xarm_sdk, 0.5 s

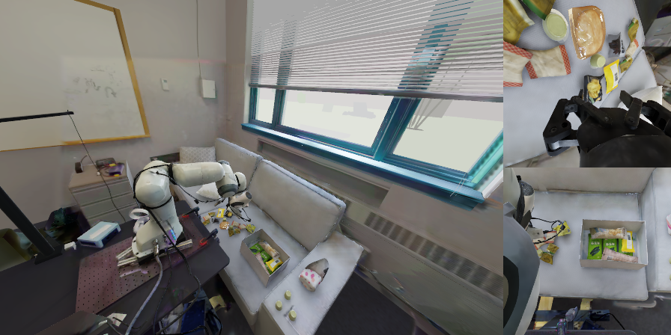R 531 193 68, -16 54 -83, -41 73 55, 82. Camera -73 -677 1075, 62 64 -45, 74 -67 6
arm.set_servo_cartesian([531.3, 193.2, 68.5, 146.4, 6.0, -154.8])
arm.set_gripper_position(849)

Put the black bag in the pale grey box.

arm.set_servo_cartesian([534.7, 203.0, 42.8, 147.7, 6.8, -154.1])
arm.set_gripper_position(850)
